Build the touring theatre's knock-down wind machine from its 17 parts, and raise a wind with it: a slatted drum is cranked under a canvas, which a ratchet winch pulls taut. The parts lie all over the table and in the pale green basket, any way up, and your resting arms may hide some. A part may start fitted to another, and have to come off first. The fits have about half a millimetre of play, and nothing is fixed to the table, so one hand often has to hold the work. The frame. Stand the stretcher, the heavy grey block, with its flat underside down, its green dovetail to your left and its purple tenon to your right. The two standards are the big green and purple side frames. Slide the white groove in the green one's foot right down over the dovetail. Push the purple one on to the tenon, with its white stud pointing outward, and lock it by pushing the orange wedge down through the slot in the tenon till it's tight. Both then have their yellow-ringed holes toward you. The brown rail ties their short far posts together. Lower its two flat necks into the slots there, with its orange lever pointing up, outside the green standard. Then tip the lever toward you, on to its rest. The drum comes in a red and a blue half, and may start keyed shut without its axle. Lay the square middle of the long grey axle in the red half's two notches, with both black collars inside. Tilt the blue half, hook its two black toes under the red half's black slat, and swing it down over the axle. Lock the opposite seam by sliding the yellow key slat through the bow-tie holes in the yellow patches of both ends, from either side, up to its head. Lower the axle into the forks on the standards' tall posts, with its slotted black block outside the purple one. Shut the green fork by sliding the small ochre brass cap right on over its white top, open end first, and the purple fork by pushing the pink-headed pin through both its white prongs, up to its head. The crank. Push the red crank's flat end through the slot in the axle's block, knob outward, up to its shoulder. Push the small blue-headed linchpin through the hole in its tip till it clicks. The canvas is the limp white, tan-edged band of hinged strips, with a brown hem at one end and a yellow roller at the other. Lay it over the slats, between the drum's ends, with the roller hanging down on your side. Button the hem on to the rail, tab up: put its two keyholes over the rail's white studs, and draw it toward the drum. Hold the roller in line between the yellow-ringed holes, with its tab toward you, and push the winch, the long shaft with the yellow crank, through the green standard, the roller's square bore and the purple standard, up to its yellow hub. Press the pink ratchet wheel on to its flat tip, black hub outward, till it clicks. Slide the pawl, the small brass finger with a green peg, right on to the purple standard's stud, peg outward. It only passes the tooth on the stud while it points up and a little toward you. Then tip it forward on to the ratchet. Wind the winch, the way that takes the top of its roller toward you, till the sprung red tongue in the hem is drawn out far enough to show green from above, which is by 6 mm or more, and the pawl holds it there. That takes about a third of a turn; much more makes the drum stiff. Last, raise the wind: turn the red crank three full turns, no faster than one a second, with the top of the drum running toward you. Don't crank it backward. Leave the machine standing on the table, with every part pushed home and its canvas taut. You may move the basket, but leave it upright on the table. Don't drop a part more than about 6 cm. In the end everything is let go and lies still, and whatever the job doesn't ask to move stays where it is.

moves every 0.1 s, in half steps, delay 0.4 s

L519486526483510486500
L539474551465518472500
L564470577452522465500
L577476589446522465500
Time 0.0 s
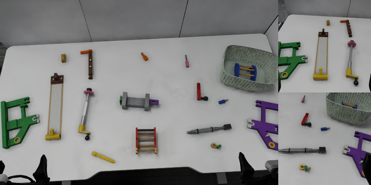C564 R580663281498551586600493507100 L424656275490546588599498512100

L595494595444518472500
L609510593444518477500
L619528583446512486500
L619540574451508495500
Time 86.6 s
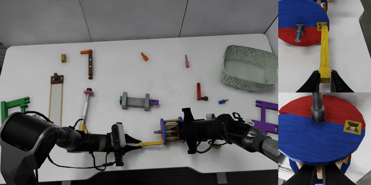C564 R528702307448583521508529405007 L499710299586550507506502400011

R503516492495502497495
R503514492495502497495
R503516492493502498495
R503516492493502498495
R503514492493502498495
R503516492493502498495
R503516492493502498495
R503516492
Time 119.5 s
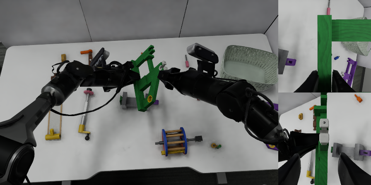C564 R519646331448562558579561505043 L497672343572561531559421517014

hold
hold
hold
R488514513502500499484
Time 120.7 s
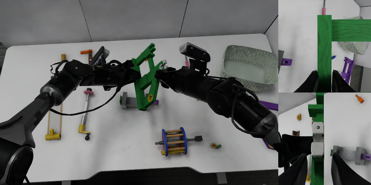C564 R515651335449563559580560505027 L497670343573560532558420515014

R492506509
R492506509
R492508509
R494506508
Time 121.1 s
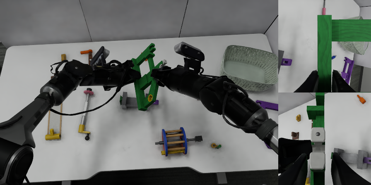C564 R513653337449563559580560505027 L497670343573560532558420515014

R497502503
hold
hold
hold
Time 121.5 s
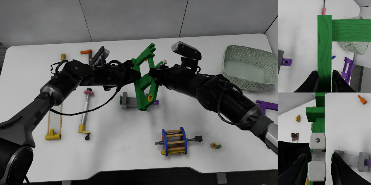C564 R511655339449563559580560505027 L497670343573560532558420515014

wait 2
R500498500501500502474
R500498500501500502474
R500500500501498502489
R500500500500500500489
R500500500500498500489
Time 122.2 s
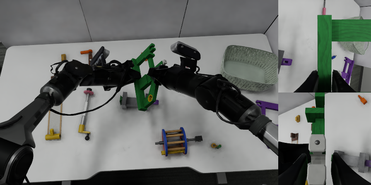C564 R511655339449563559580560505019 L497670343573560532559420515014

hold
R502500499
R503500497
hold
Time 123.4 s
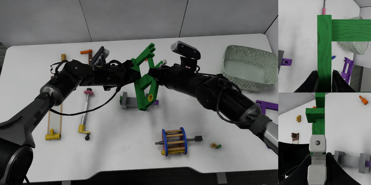C564 R511655339448562559579561506012 L497670343573560532558420516014

L500500500501502502512
L501498502501500502508
hold
R500496503
R498496501
R498496501 L479488494
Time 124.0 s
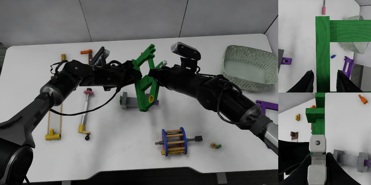C564 R511656339448563558580560507012 L497670343574560531558420515025

R498496501 L460476484
R500496503 L448466476
R500496503 L444464469
L416486472497496503540
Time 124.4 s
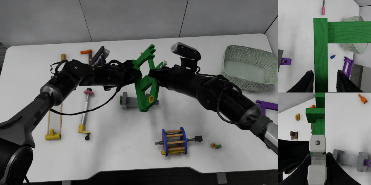C564 R511656339448563558580560506012 L497669343573560532558420515025

L387506476497490503540
R457532505493494480490 L367522474500484503540
R414566508485488461490 L365524469504484502540
R397598512485496442490 L371520458508482501527
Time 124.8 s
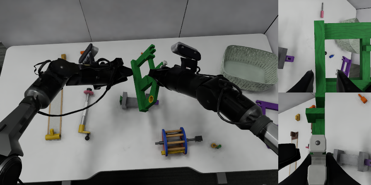C564 R511656339448563558580560506012 L489663341573559534558420514032

R402620515490504430490 L375518449510482499509
R418612521505518429490 L383520437511480498500
R429596524518526432490 L386520429514478498500
R442572521530532443490 L397522417518472500500
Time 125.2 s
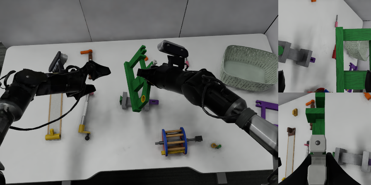C564 R500662340456573552587548507012 L463665336567560543558421520099

R452556518538534452490 L403524412521468500500
R475550511529524470490 L442516439516480500500
R494548508518514482490 L480508470509492498500
R507530508509508489490 L502500490
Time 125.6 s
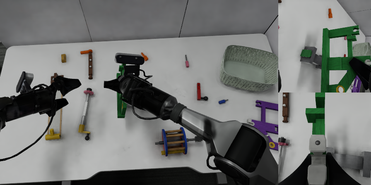C564 R484679343490580559599513499012 L442668325559557558555420522099

R511514509506506492490 L506500495
R512506508505504493490 L507502496
R511504506503502495490 L507502496
R511504506502502493490 L506502498
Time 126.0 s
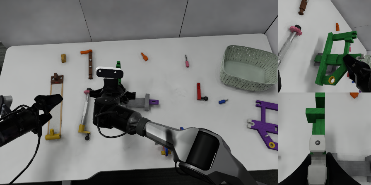C564 R479687343504573568600503492012 L434670317552553566554419522099

R510504505502502493490
R508504503502500493490
R507502502
R506502500
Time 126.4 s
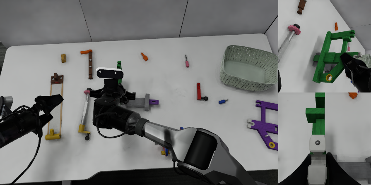C564 R480687344505572569600502491012 L435670317553553567553418522099

R504502499
R503504500
R503504500
hold
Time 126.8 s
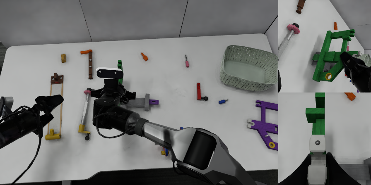C564 R480687344506572570600501490012 L435670317553552567553418522099

hold
R504502502502502499490
R507502505
R507502505
R505502503
R503500503
R501498504
R501496504
R501498504
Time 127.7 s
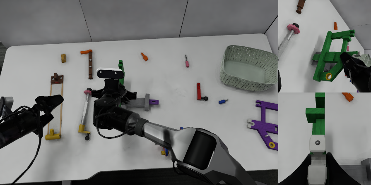C564 R481688344508571570600499490012 L435670317553552567553418522099

R500498503
hold
hold
hold
R496498498
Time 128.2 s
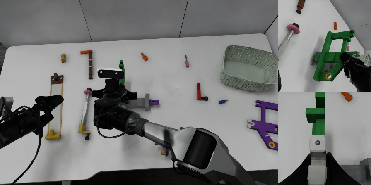C564 R482688345508571570599499490012 L435670317553552567553418522099

R493496495
R495496497
R495496497
R496498498
R496498498
R496498498
R497500497
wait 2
R497500497
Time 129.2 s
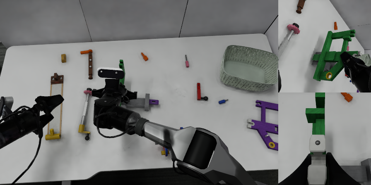C564 R481688345508571570599500489012 L435670317553552567553418522099

R497500497
R497500497
R497500497
hold
hold
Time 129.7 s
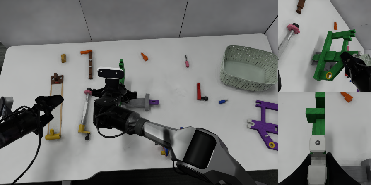C564 R481688345508571570599499489012 L435670317553552567553418522099

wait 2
R500504500
R503508500
R503512500
R501516502
R501516502
R501516502
R501518502
R501520502
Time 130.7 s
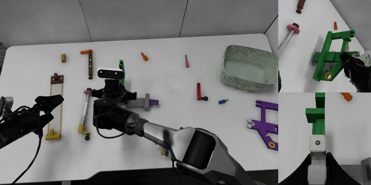C564 R481688345508571570599500489012 L435670317553552567553418522099

R503526503
R503526503
R503524503
R503524503
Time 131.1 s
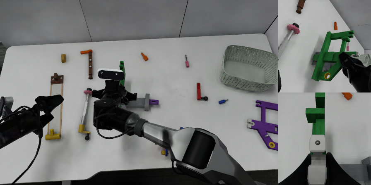C564 R481689345508571570599500488012 L435670317553552567553418522099

R504524502
R504524502
R503524503
R503526503
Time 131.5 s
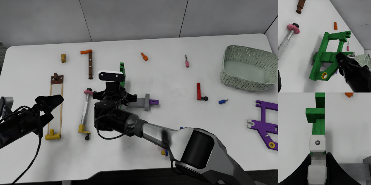C564 R481692344508571570599500488012 L435670317553552567553418522099

R503524503
R504524502
R504526502
R504524502
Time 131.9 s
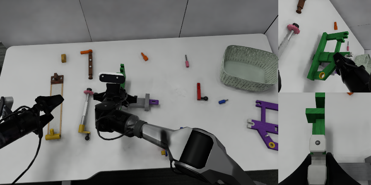C564 R481694344508571570599500488012 L435670317553552567553418522099

R504524502
R503524503
R503524503
R503522503
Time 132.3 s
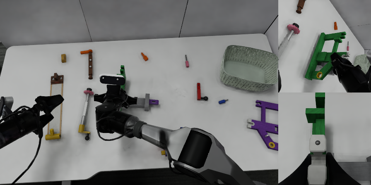C564 R481697344508571570599500489012 L435670317553552567553418522099

R504518502
R504514502
R504510502
R504508502
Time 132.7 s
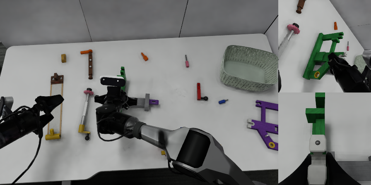C564 R481700344508571570599500488012 L435670317553552567553418522099

R503508503
R504508502
R503508500
R503506500
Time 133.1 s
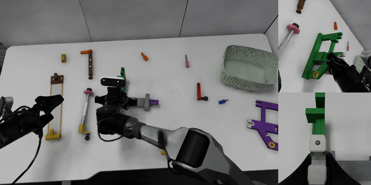C564 R481700344508571570599500489012 L435670317553552567553418522099

R503506500
R503506500
R503506500
R502506499
R502506499
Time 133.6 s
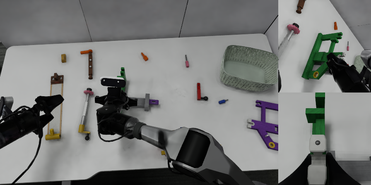C564 R482700344508571570599500489012 L435670317553552567553418522099

R503506500
R500504500
R500500500
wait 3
R498500501500500500514
R497498500501500502513
R495478478501500502509
R493452458
R493430446
R492418436
R503408448501504507500
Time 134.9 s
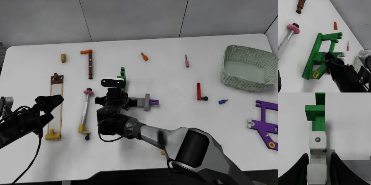C564 R482702344508571570599499489023 L435670317553552567553418522099

R513406463501504507500
R551426504497514508500
R584448536494524508500
R622474562490536506500
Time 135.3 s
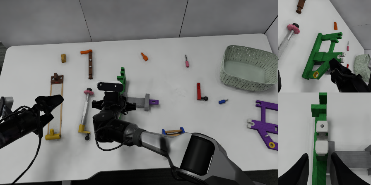C564 R480692336507570571600500490023 L435670317553552567553418522099

R642490570487542506500
R651496565485544507540
R652498557487544509540
R653498543488542510535
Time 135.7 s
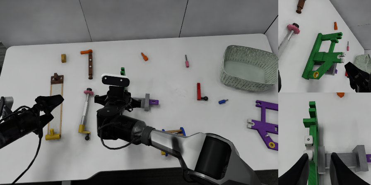C564 R487684339510571570599503484023 L435670317553552567553418522099

R652498536488544513516
R651498526489544515506
R652498520490544516500
R653500506490546516500
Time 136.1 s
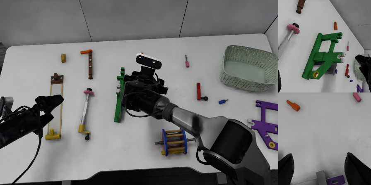C564 R513685350525576560592501460063 L435670317553552567553418522099

R653500497492548518500
R651502486493548516500
R651502476494550518500
R647502463494552518500
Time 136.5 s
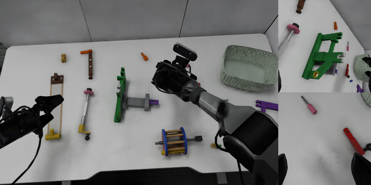C564 R541687355535582546579501439073 L435670317553552567553418522099

R644502456496552520500
R639504441496554520500
R635506434499556520500
R627510420499558520500
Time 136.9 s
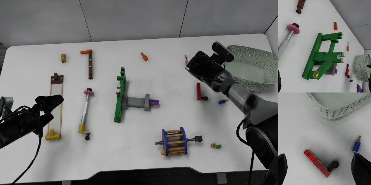C564 R568689353540586530560500420073 L435670317553552567553418522099

R621512414501558520500
R611524405500560521500
R603534399500562521500
R591542391500564521500
